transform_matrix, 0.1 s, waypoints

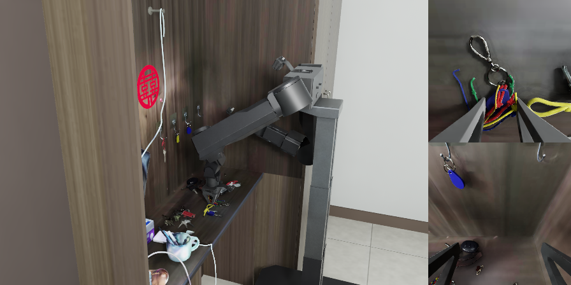R 440 -224 255, 92 1 -38, 1 -100 -1, 99. L 363 70 12, -1 -1 -100, 0 100 -1, 37. Camera -297 1664 935, 36 -87 -34, -93 -38 0
right matrix: 0.385 0.010 0.923 0.440 -0.009 -1.000 0.014 -0.224 0.923 -0.013 -0.385 0.255; gripper: 0.099
left matrix: -1.000 0.000 -0.010 0.363 0.000 1.000 -0.008 0.070 0.010 -0.008 -1.000 0.012; gripper: 0.037

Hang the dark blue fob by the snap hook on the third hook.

left matrix: -1.000 0.011 -0.003 0.363 0.011 1.000 0.008 0.071 0.003 0.008 -1.000 0.013; gripper: 0.013
